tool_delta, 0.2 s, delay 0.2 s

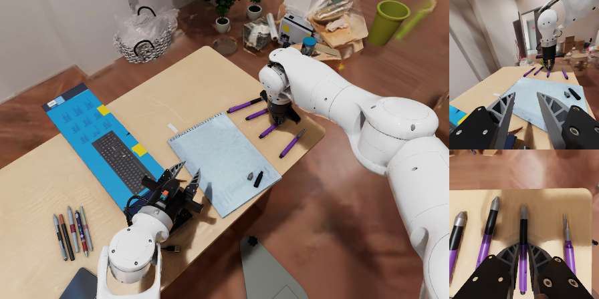R 172 749 563, 13 98 12, 67 0 -75, 14. L -85 632 336, 35 27 90, 90 18 -41, 36. Camera 763, 0 85 53, 100 0 0

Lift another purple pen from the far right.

R463494435506500494486 L500502500500500500501
